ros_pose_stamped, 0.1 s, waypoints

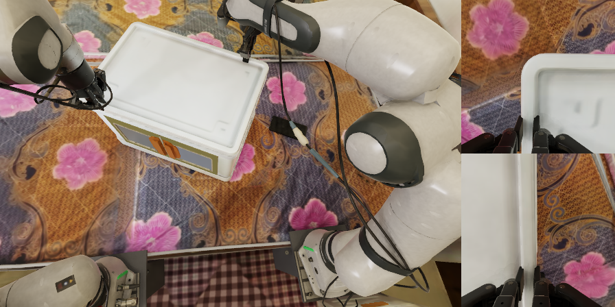R 648 -154 335, -1 0 -100, 89 -45 0, 16. L 491 309 335, 0 0 -100, 89 -45 0, 16. Camera 67 12 925, 36 -11 -93, -12 -99 7
right_pose: {position: {x: 0.6479, y: -0.1544, z: 0.3349}, orientation: {x: -0.852, y: -0.523, z: 0.003, w: 0.001}}
right_gripper: {position: 0.0158}
left_pose: {position: {x: 0.4905, y: 0.3090, z: 0.3349}, orientation: {x: 0.852, y: 0.524, z: 0.001, w: 0.002}}
left_gripper: {position: 0.0158}

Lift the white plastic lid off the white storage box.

right_pose: {position: {x: 0.6310, y: -0.1330, z: 0.3760}, orientation: {x: -0.853, y: -0.522, z: -0.001, w: 0.001}}
right_gripper: {position: 0.0000}
left_pose: {position: {x: 0.5045, y: 0.3462, z: 0.3755}, orientation: {x: 0.852, y: 0.523, z: 0.000, w: 0.001}}
left_gripper: {position: 0.0001}
